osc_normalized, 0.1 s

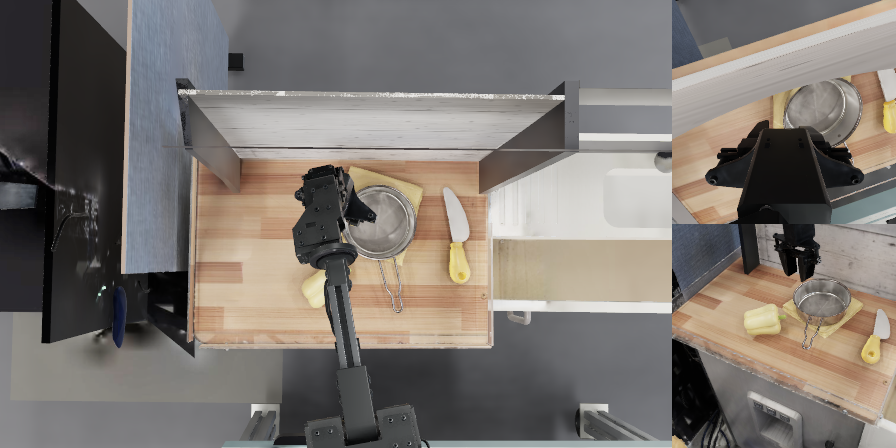R 393 57 67, -5 -13 -99, -28 -95 14, 29. Camera 323 63 1051, 5 0 -100, 2 -100 0

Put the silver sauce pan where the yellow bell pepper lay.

[-0.004, 0.005, -0.012, -0.001, 0.002, 0.007, -0.07]
